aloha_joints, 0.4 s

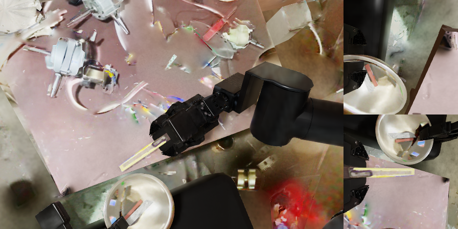R joints -17 -41 60 -108 16 31 54, 263 -63 40, -9 45 -89, 98 21 0, 18. L joints 12 49 -50 -103 93 17 24, 117 101 -37, 11 -46 -88, 21 -86 47, 12. Camera 209 140 863, 12 -29 -95, -38 -90 23
[0.213, 0.848, -0.870, -1.799, 1.630, 0.297, 0.426, 0.15, -0.304, -0.720, 1.039, -1.881, 0.283, 0.539, 0.942, 0.22]

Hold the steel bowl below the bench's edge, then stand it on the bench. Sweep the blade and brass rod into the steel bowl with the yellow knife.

[0.299, 1.000, -0.821, -2.038, 1.708, 0.253, 0.520, 0.00, -0.213, -0.857, 0.928, -1.911, 0.181, 0.494, 0.866, 0.00]
